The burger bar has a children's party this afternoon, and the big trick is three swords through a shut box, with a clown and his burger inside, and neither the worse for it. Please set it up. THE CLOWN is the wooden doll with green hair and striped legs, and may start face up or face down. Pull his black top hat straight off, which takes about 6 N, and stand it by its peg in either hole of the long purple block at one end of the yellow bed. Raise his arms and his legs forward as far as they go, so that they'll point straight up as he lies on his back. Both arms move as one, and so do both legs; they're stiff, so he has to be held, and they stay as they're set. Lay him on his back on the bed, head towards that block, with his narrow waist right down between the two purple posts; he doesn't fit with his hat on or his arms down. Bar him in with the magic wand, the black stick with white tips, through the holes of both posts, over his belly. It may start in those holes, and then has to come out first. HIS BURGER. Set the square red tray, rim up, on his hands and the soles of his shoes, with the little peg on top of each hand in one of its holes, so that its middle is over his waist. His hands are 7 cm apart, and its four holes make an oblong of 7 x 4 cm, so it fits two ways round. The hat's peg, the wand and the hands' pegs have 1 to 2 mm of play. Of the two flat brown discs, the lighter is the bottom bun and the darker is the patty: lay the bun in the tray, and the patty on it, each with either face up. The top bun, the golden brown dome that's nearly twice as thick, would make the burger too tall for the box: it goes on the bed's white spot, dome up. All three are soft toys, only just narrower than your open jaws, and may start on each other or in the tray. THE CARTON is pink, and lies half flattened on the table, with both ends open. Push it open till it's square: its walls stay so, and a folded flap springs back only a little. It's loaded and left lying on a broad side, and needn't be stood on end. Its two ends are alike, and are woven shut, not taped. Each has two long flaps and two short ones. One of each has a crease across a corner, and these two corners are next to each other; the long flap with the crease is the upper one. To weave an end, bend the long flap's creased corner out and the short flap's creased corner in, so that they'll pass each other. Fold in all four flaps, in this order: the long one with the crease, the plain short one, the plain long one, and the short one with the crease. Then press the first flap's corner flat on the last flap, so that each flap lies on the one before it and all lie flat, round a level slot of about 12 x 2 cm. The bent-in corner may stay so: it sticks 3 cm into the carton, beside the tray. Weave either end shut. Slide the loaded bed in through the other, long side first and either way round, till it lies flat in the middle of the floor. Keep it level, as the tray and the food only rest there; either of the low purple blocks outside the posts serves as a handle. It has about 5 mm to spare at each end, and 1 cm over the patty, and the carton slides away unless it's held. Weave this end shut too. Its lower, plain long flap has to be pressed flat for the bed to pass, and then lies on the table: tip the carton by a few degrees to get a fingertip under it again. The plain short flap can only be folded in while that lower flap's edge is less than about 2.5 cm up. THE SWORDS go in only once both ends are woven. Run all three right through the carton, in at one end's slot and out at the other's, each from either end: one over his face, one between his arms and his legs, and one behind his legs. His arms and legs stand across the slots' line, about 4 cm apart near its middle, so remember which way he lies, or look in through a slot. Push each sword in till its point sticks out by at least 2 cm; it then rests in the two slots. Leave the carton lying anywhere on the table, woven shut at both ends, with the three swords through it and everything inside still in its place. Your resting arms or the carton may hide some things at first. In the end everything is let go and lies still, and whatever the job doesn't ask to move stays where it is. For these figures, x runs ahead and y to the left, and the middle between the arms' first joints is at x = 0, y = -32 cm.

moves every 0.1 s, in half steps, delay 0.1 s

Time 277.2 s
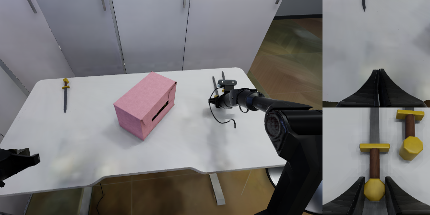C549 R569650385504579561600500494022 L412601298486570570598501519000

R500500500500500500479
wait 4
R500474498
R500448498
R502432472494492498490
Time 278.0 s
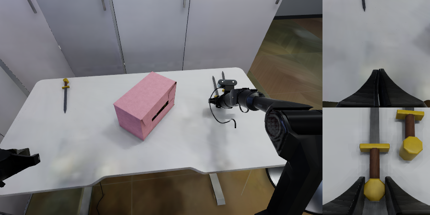C549 R570650385504580560600500494022 L412601298486570570598501519000

R504420448489484493490
R496430405481468492490
R489446373473456492490
R470466353474442498490
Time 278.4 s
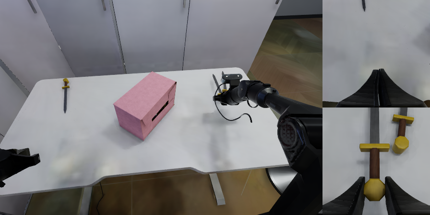C549 R570638377501583555600496505022 L412601298486570570598501519000

R457476350476436502490
R442486357485432507490
R435490362491430511490
R429502372499430514490
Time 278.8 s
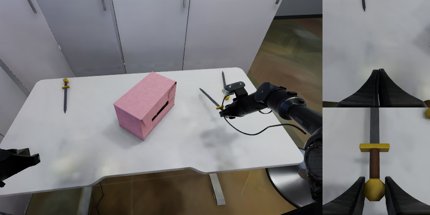C549 R563634351481589542591500542022 L412601298486570570598501519000

R424508377505432516490
R421510387514436519490
R421508395520438522490
R431502416522448520490
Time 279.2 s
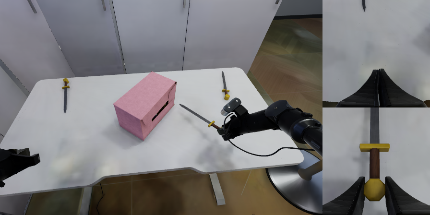C549 R553636333460584537570503571022 L412601298486570570598501519000

R441496433523458518490
R461492459515476511490
R474492476507488509490
R483494487501494506490
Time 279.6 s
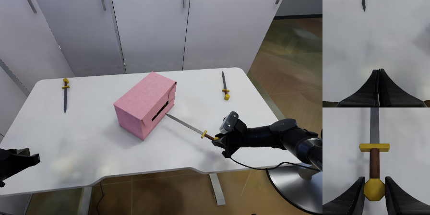C549 R547636326450578537558498581022 L412601298486570570598501519000

R485494489499496506490
R487496489499496506490
R487496489499496506490
R487496489498496506490
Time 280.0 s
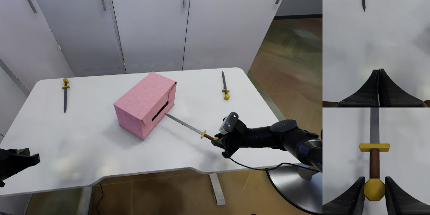C549 R547636326449578537558498582022 L412601298486570570598501519000

R491498491
R496498496
hold
hold
